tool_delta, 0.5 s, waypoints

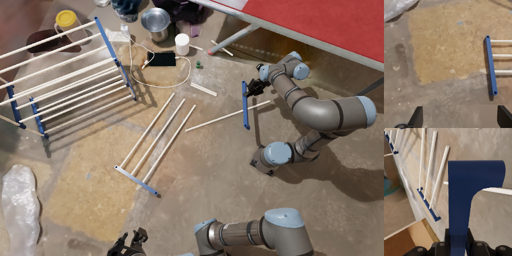R 300 1201 561, -76 45 -47, 56 82 -11, 21. L -236 966 -147, -39 89 25, 53 0 85, 88. Camera 1383, 0 96 29, 100 0 0

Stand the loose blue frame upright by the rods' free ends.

R475484506510499479479 L500500500500500500501
